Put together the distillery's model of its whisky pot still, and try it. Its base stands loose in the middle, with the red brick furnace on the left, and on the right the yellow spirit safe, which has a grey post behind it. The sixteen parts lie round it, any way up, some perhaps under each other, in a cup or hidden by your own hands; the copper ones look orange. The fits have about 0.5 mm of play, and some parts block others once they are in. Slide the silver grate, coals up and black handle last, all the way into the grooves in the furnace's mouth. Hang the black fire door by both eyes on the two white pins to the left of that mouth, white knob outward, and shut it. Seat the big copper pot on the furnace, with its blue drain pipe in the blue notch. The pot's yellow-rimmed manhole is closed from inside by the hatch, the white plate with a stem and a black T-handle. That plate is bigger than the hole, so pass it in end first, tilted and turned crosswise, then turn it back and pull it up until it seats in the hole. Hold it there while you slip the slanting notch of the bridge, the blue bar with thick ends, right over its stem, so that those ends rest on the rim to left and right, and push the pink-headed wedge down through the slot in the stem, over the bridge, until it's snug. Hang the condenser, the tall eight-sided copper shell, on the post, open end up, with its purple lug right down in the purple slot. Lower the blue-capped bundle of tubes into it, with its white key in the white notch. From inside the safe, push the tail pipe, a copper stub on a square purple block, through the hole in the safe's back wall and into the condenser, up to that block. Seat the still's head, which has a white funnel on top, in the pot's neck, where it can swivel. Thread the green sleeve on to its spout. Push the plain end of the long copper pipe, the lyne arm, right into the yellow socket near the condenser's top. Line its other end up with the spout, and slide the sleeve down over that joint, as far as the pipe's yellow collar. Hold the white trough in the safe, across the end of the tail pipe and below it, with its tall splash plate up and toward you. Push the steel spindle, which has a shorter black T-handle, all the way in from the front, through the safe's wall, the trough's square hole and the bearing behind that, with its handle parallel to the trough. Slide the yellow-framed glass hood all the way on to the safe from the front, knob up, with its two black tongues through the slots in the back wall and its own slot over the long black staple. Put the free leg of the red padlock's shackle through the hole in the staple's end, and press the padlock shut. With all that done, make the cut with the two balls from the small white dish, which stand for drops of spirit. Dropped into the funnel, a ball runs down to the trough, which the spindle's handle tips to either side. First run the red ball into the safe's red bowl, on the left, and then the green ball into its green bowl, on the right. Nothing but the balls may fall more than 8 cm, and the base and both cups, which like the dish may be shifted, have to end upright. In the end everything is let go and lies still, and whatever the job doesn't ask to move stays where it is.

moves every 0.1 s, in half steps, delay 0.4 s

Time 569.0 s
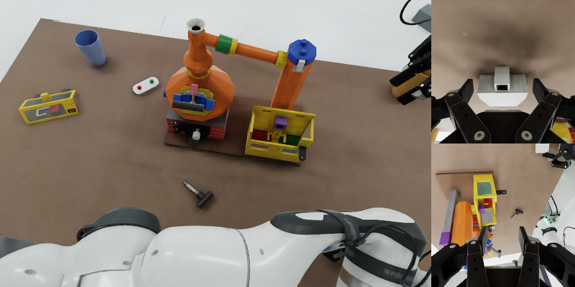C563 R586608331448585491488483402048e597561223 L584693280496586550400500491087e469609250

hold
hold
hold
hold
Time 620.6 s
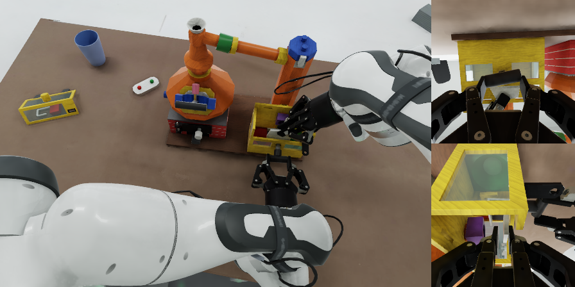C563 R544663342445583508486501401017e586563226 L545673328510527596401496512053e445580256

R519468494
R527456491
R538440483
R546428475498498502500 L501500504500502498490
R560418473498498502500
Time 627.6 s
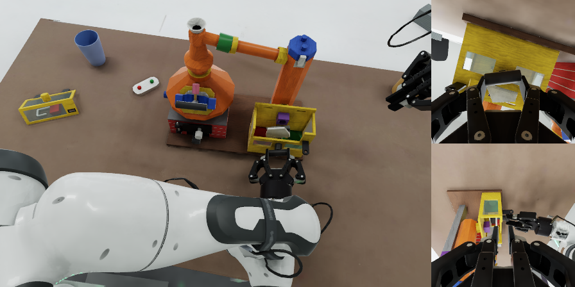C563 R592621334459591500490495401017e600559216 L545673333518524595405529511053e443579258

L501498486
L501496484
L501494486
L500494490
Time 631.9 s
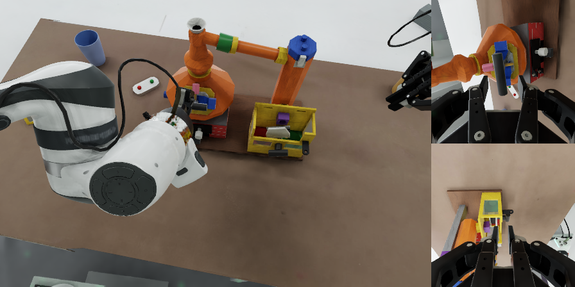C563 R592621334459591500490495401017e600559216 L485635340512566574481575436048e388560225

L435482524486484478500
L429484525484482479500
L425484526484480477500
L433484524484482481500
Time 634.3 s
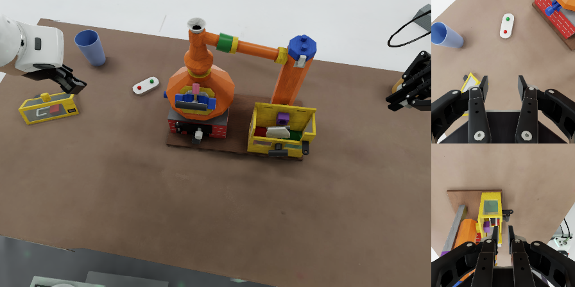C563 R592621333459591500489495401017e600559216 L416636361509591540572522435048e372563223

L431496555487468494500
L425498558485466495500
L423502559485464495500
L431502557487468496500
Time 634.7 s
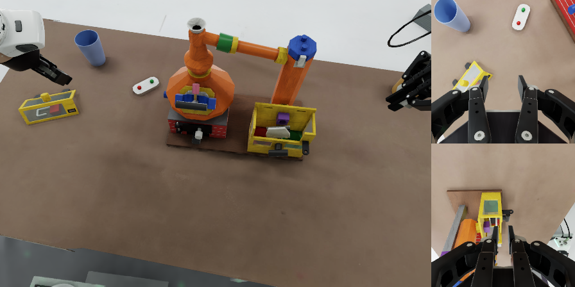C563 R592621333459591500489495401017e600559216 L405637365508594534583513445048e374562227

L427510558487466498500
L427518558486462499500
L437516554487466498500
L435526555486466501500
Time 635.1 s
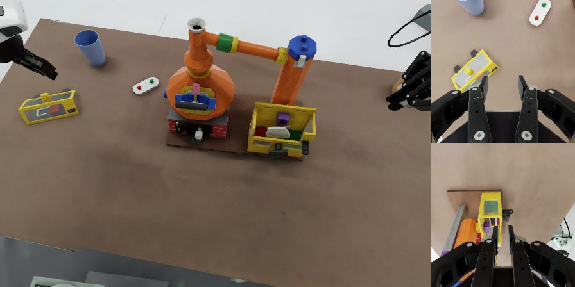C563 R592621333459591500489495401017e600559216 L394639369507596527591505459048e377561233

L435534555486464501500
L442532551488468500500
L444544551488466502500
L446552548486462503500
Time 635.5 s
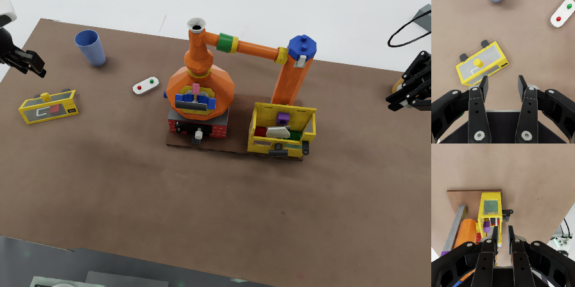C563 R592621333459591500489495401017e600559216 L384644373505598521597500475048e382560241

L455548545488468502500
L459556544487466504500
L465558543489468504500
L471552542489470504500
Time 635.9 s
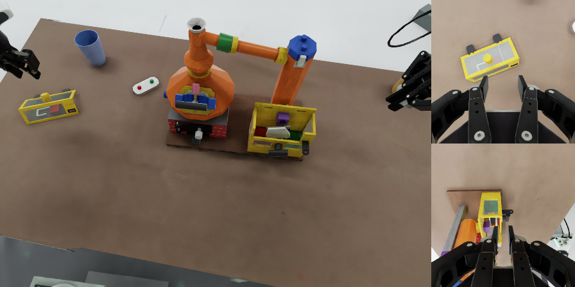C563 R592621333459591500489495401017e600559216 L376651376504599514600497493048e388561250

L479548538491476504500
L484540535493480505500
L488534535497484505500
L492526532496486503500
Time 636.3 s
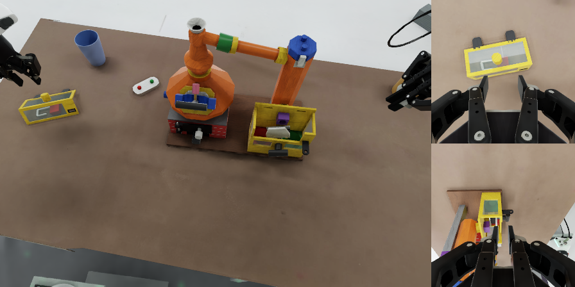C563 R592621333459591500489495401017e600559216 L370661377503600507599496510048e395563260

L494520532498490502500
L494516532500492502500e508518535
L496516531e508516531
L498516531502496502500
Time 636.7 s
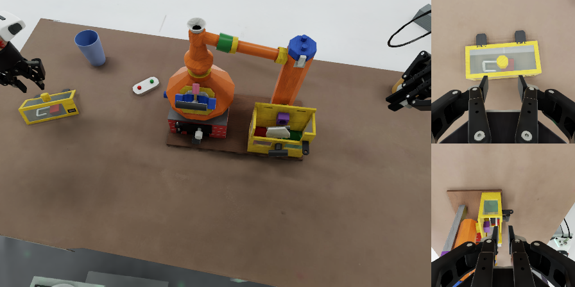C563 R592621333459591500489495401017e600559216 L369668378501600502598499521048e399566266

L496518531502496502500
L496516533
L498512533
L498508535
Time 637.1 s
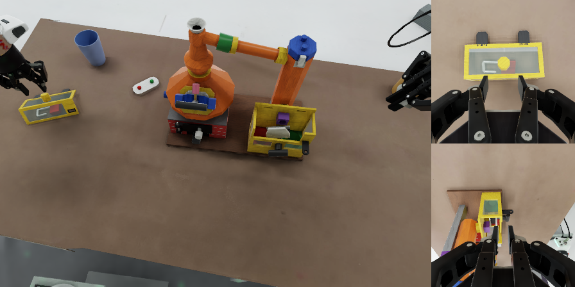C563 R592621333459591500489495401017e600559216 L368671378501600501597499525048e399567269

L498504535
L498502535
L498502535
L498502531
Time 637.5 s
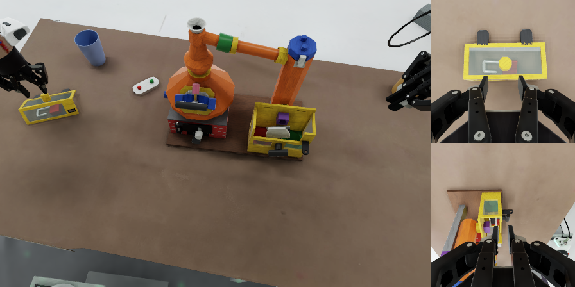C563 R592621333459591500489495401017e600559216 L368673378501600499597499526048e400567270

L498504521
L498502513
L499500504
hold
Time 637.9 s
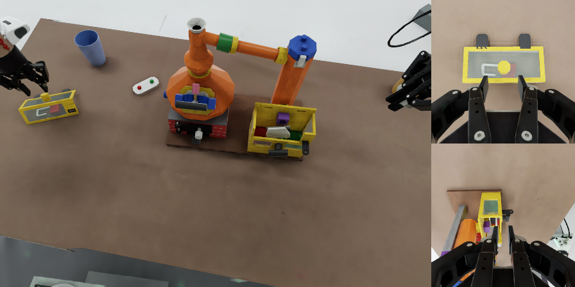C563 R592621333459591500489495401017e600559216 L368673380501600501596499527048e400568271

L499496496
L501496496
L501498496
L503498495
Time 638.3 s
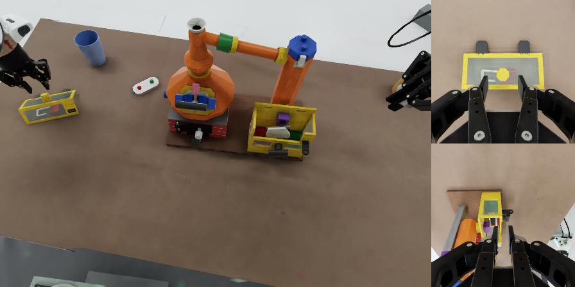C563 R592621333459591500489495401017e600559216 L368674383499600502596500527048e401569273

L503498495
L503498495
L503498495
L503498495
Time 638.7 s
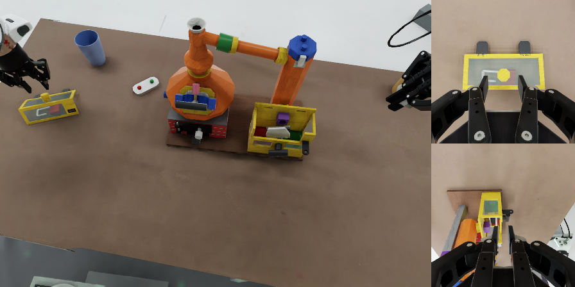C563 R592621333459591500489495401017e600559216 L367674383499600502596500526048e401569273

L503498495
L503498495
L503498495
L503498495
L503498495
L503498495
L503500495
L501500496
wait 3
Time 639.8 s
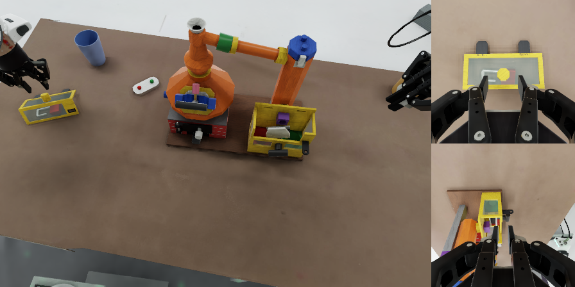C563 R592621333459591500489495401017e600559216 L367673383500600502596500526048e401569273

hold
L500506502
L500512502
L500522502
L499530504
L497528509
L496528511
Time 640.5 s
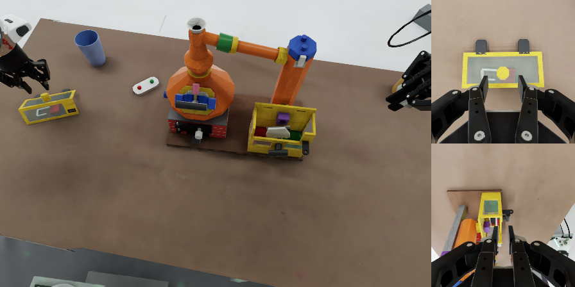C563 R592621333459591500489495401017e600559216 L368674382500600502597499526048e401569272

L494530511
L492532514
L490532514
L489534516
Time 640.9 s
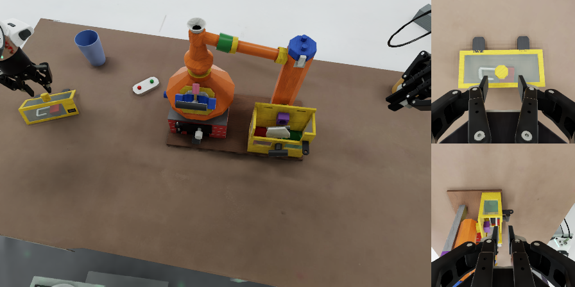C563 R592621333459591500489495401017e600559216 L369676381501600501597498526048e401569272

L487534517
L485532517
L485526517
L485522517
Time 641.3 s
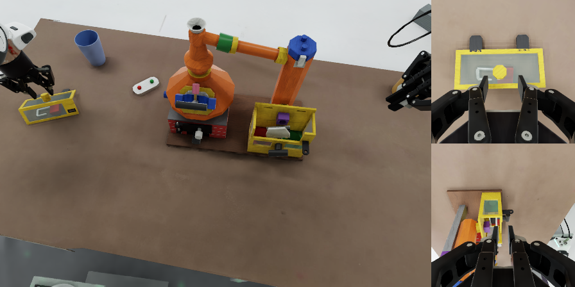C563 R592621333459591500489495401017e600559216 L369678381502600502597498526048e401569273

L485518517
L485516517
L486516515
L490510514
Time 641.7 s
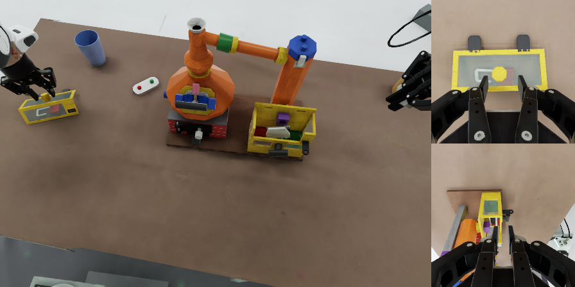C563 R592621333459591500489495401017e600559216 L370680381502600502597498526048e402569274

L494504511
L497498509
L501496504
L502496500
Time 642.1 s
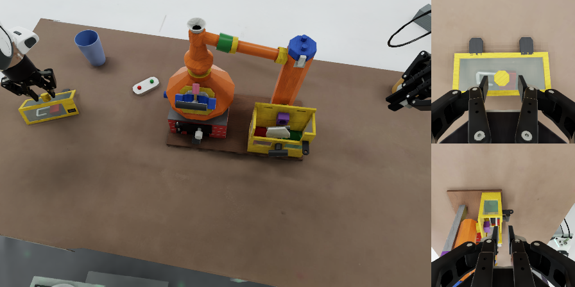C563 R592621333459591500489495401017e600559216 L368682381501600502597499526048e402570275

L501496496
L501498494
L503498493
L503498493
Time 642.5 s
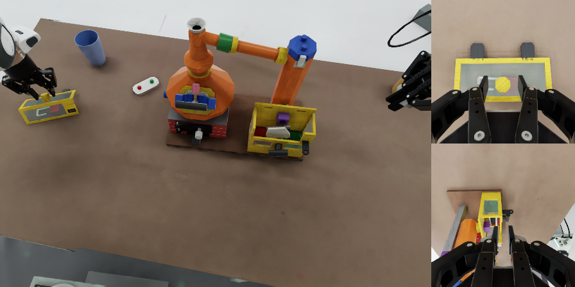C563 R592621333459591500489495401017e600559216 L368683383499600502597500526048e403571277

L503498493
L503498493
L503498495
L503498495
L502496498
L502496498
L502496498
L502496498
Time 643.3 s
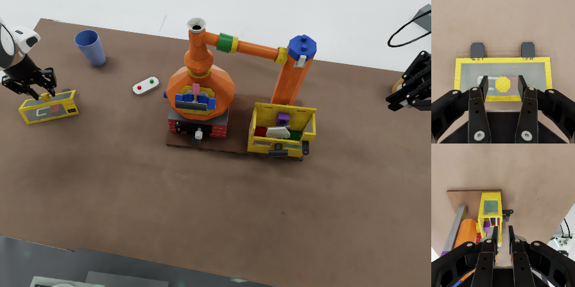C563 R592621333459591500489495401017e600559216 L367683383500600502597500526048e403571277

L502496498
L502496498
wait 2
L500500498500500500460
L500502498498500500460
L500502498498500500460
L500502498500500502469
L498502500500500502478
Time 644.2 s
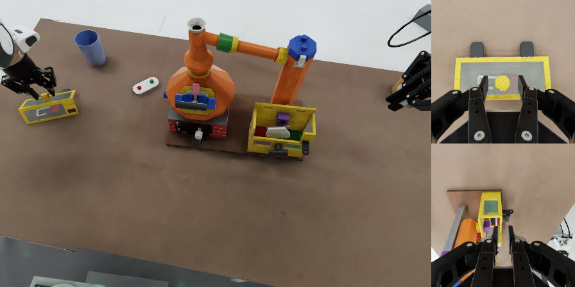C563 R592621333459591500489495401017e600559216 L368682383500600502597499526047e402571276

L498502500500500502478
L498502500500500502478
hold
hold
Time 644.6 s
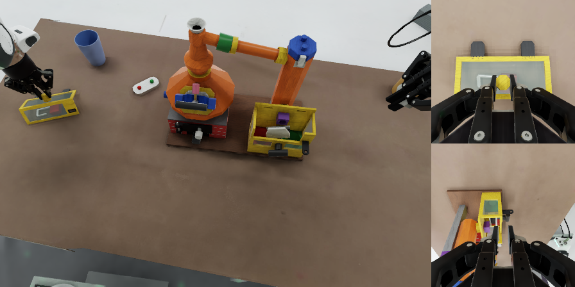C563 R592621333459591500489495401017e600559216 L368682383500600501597499526022e402571276

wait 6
L500488500
L500472498
L501442496502500500490
L505412495
L517380491506502497490
L526356485505504495490
L538342483507504495490
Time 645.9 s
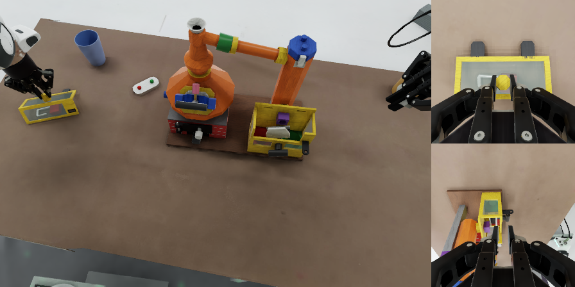C563 R592621333459591500489495401017e600559216 L368681383499600502597501525022e402571275

L543336480507504495490
L547336477507504495490
L551338477507504495490
L558342475508504497490
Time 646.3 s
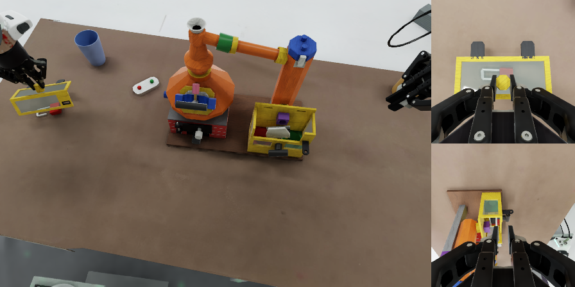C563 R592621333459591500489495401017e600559216 L370668383498600505597501523022e399567268

L566346474508504497490
L581358467508504497490
L593366463508506499490
L592390461506504499490e486492446
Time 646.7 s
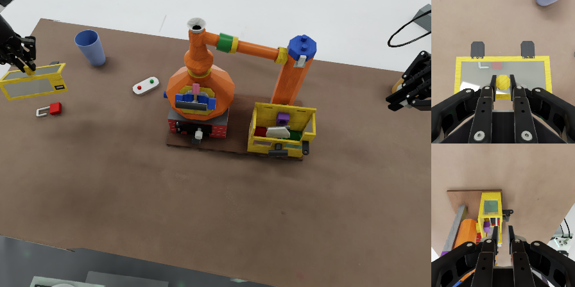C563 R592621333459591500489495401017e600559216 L376646380500600509598498519022e393562256

L588410460506504499490e491494453
L580424461
L548448471
L550456471502500500490
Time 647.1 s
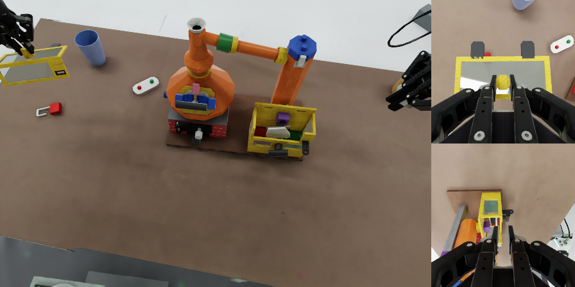C563 R592621333459591500489495401017e600559216 L389627376501599514599496516022e389560247

L555458468504500501490
L568454461504502501490
L556460463
L560464461502502500490
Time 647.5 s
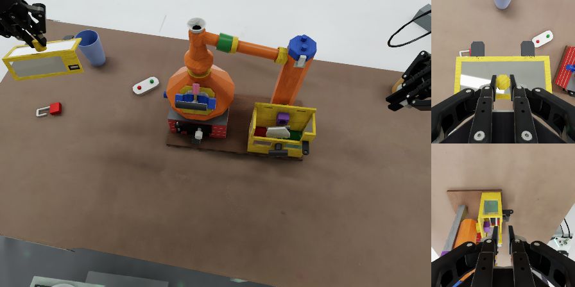C563 R592621333459591500489495401017e600559216 L402618372502599517599495513022e388560242

L563466458504502499490
L575468456
L560472461
L562472462504502499490
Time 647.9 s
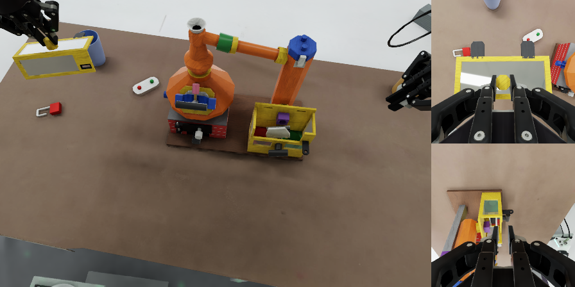C563 R592621333459591500489495401017e600559216 L411614369502598519599496511022e387559239

L564474460
L576474458504502501490
L559476465
L563478464504502501490
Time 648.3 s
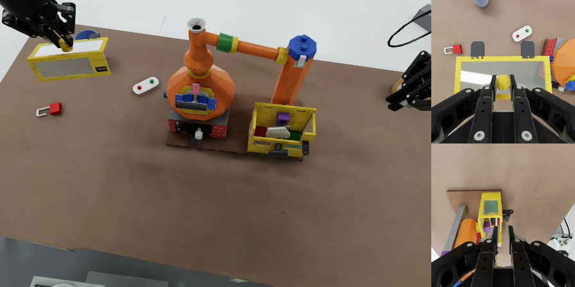C563 R592621333459591500489495401017e600559216 L422612365503598521599495510022e387559236

L565480464506502499490
L576480460506502499490
L559480469
L561482469506500499490
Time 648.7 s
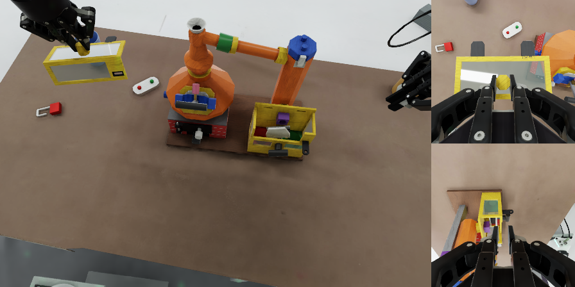C563 R592621333459591500489495401017e600559216 L433610361503597523600495508022e387559235

L566484470506500499490
L577484466508500501490
L560486473506500501490
L564486470506502501490
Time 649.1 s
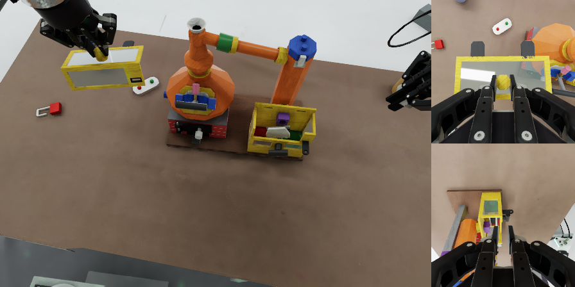C563 R592621333459591500489495401017e600559216 L442609357503597524600495506022e387559234

L566486472506502499490
L576488470506502499490
L561488477
L565492478506500501490
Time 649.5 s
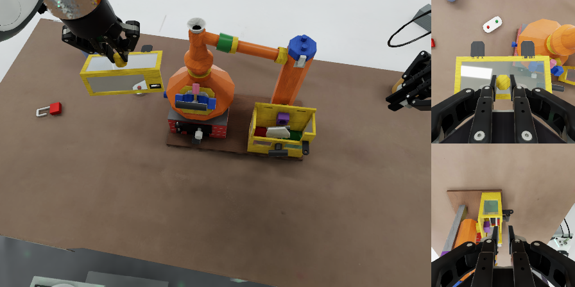C563 R592621333459591500489495401017e600559216 L454608352503596527600495504022e388559233

L569492479506500501490
L583494477506500501490
L567496486
L571498487504500501490
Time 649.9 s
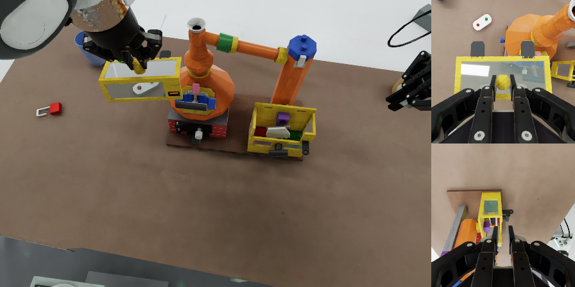C563 R592621333459591500489495401017e600559216 L464608347504596529600495502022e389559232

L577498490504500501490
L589498486506500501490
L574496493
L578496492504500501490
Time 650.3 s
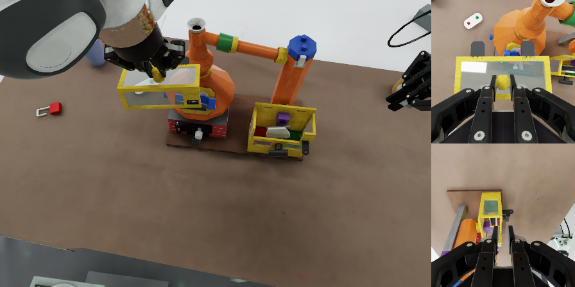C563 R592621333459591500489495401017e600559216 L474608342505595532600495500022e391559232

L582494493504500501490
L594494489504500501490
L576494494
L580498494502500502490
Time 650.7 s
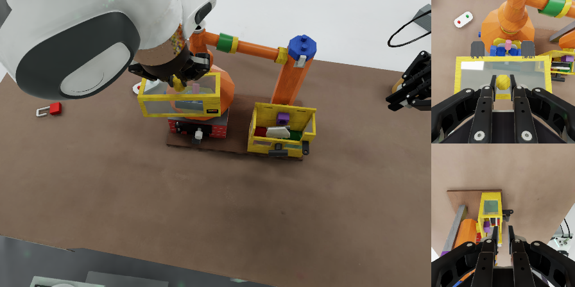C563 R592621333459591500489495401017e600559216 L485609337505594534600495498022e393559233

L584500495504500501490
L594502491
L578500494502500502490
L582504493502500502490
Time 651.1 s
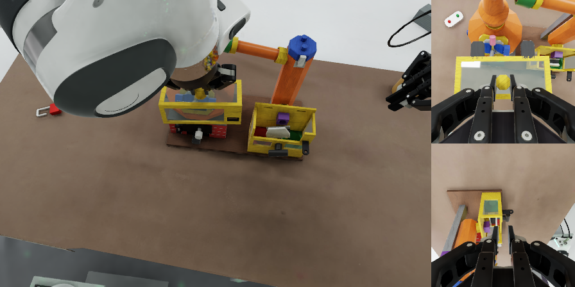C563 R592621333459591500489495401017e600559216 L495610333506593537600495496022e397559235

L584508495504500501490
L594512489
L576508494502500502490
L579516496502500502490
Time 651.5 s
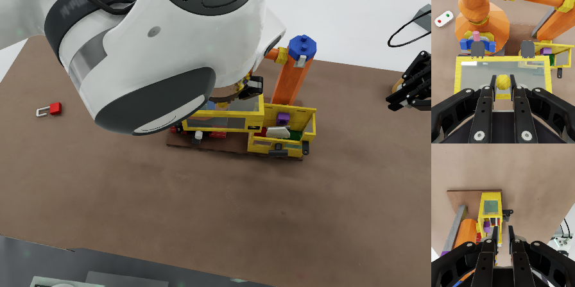C563 R592621333459591500489495401017e600559216 L505611330506592538600496494022e401559237

L581522497504500501490
L588528494
L592540489504500501490
L592550491
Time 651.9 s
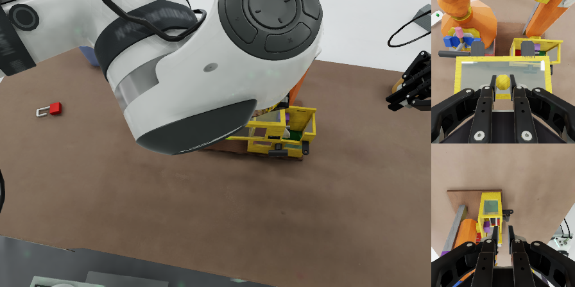C563 R592621333459591500489495401017e600559216 L517614325506591541600497492022e407560240

L581550497504500501490
L574558505
L569564510504500499490
L555552514
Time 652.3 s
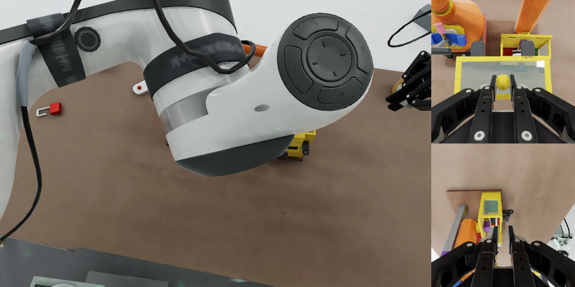C563 R592621333459591500489495401017e600559216 L527619322507590544599498490022e413561243

L548554520502498500490
L542556527502498502490
L537558536
L531556539504498499490e536524542
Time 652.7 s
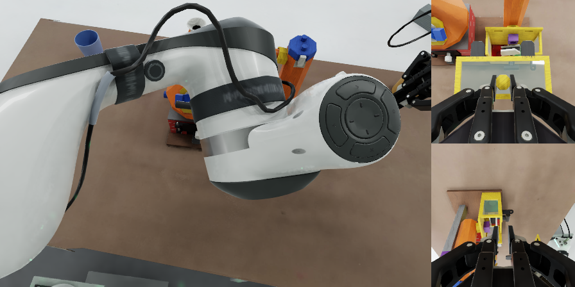C563 R592621333459591500489495401017e600559216 L537628319507589546599498488022e420564246

L525542536e529520537
L517534538
L511526539
L507522539
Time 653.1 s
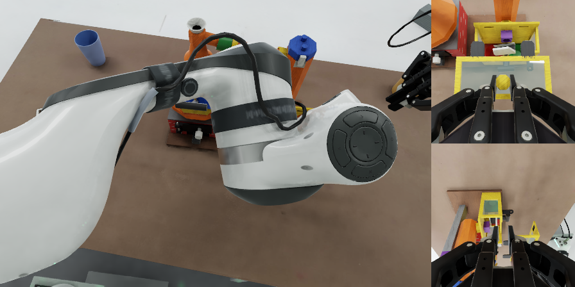C563 R592621333459591500489495401017e600559216 L541637321507588548599500486022e424566249

L506516533
L508516531
L508516531
L506518531
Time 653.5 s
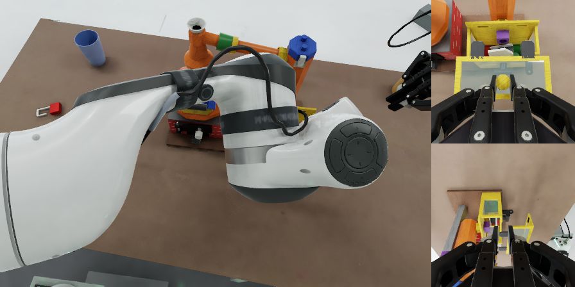C563 R592621333459591500489495401017e600559216 L544643323508587549599500485022e427567252

L506516531
L506516533
L506516533
L506512531
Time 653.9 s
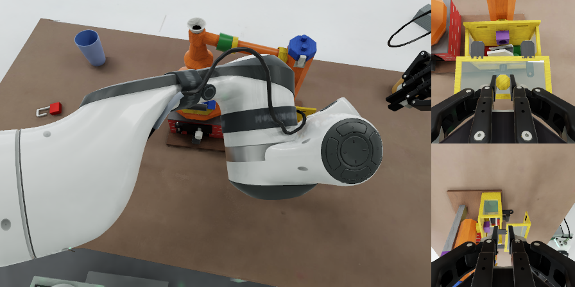C563 R592621333459591500489495401017e600559216 L544645325508587549599500485022e428568253

L505508530
L503504528
L503502526
L504500524
